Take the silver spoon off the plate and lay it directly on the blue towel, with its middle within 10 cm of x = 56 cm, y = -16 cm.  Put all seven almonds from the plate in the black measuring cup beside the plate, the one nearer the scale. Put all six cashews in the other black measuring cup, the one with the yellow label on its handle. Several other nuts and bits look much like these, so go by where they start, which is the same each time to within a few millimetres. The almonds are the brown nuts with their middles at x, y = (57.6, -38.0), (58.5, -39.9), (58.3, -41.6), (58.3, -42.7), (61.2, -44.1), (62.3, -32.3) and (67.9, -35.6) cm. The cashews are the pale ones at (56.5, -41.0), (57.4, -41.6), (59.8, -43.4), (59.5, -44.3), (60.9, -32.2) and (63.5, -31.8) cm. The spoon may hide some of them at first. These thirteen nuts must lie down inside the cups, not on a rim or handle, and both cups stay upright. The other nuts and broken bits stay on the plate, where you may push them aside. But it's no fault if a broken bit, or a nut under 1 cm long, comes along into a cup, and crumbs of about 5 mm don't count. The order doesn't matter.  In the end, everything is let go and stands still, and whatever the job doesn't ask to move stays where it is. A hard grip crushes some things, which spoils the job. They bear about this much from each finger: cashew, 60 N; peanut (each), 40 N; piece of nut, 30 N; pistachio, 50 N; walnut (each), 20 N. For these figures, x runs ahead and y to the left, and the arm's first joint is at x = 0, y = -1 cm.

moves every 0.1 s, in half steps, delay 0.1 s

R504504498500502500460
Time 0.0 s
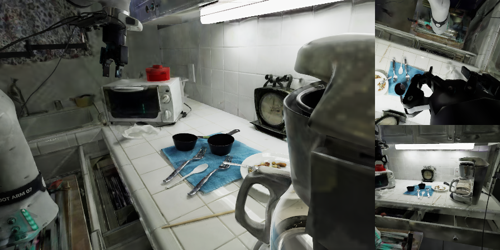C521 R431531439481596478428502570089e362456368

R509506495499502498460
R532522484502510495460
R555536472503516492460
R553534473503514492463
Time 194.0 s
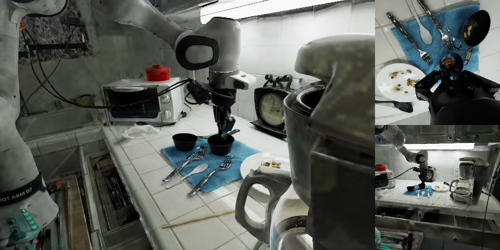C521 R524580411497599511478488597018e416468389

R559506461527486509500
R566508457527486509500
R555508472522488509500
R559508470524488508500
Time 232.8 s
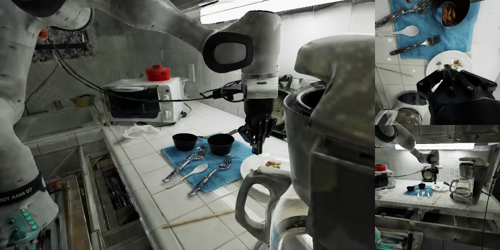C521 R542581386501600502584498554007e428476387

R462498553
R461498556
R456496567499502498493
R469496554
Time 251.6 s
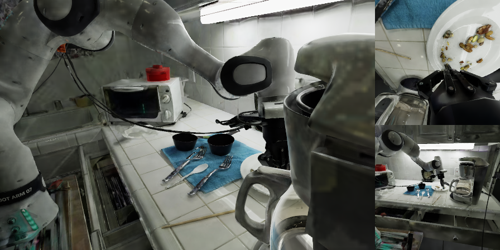C521 R552592360502596473587511548006e438488389

R483456502
R482472500
R482480500
R482484500
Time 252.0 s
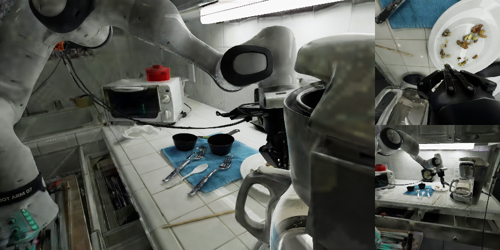C521 R553588360503596473587511548006e437486388

R482484500
R482482500
R485482501
R487484500
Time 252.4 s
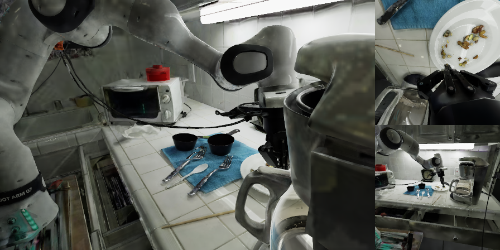C521 R552587360502596474587512547006e437486388

R491490500
R493498499
R493504499
R495506498
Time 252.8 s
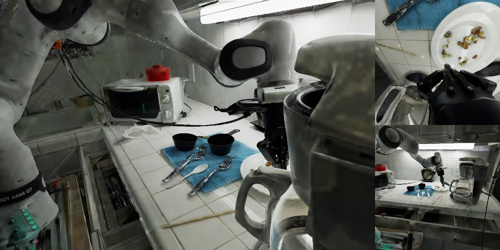C521 R551585361501596473587512548006e436485388

R499504498
hold
R504498500
R504498500
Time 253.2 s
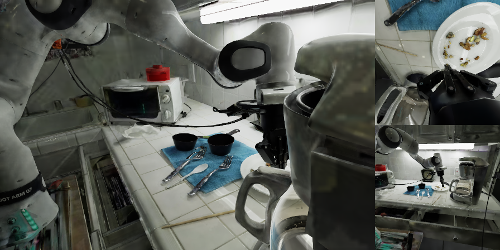C521 R550586360500596473587513548006e436485388

R504500500
R504500500
hold
R504502500
R504502500
R504502500
hold
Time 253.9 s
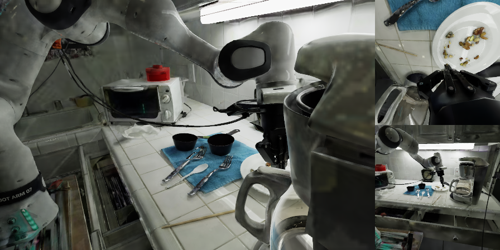C521 R550585360501596473587513547006e436485388

hold
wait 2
R496494506
R492484511502500499494
R473476532506502499494
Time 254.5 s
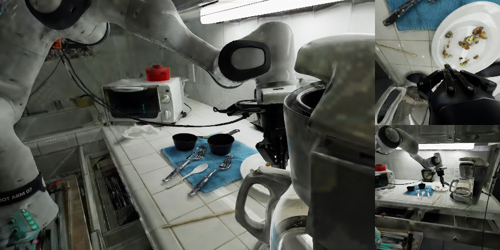C521 R550585361501596473587512547006e435484388

R454468550509504500494
R449470551509504500494
R439476560509502500494
R433486566509502500494
